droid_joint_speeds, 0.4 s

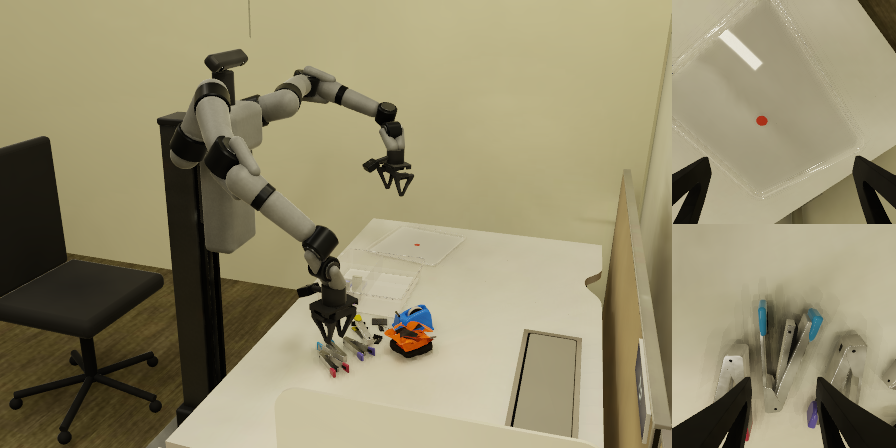R joints -59 45 -79 -60 -47 -44 -34, 431 -313 51, 1 1 -100, 42 91 1, 41. L joints -18 97 -19 -110 -16 -41 -64, 362 413 196, 0 0 -100, -71 70 0, 89. Camera 943 -1638 850, -34 88 -34, 93 36 0

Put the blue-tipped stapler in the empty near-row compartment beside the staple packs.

[0.10, -0.08, 0.04, 0.10, -0.10, 0.03, 0.07, 0.53, 0.00, 0.00, 0.00, 0.00, 0.00, 0.00, 0.00, 0.01]
